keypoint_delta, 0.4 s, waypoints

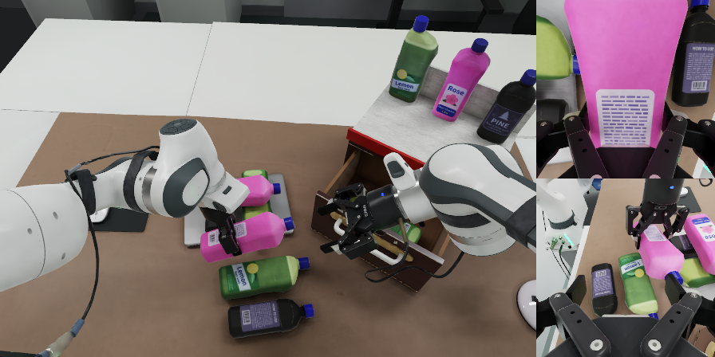R 97 649 358, -83 56 -4, 3 12 99, 88. L -86 798 412, 23 96 -18, 14 -22 -97, 70. Camera 924, -1 80 60, 100 1 0

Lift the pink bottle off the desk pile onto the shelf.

R555510571457440540503487522 L527462585577412468615441417
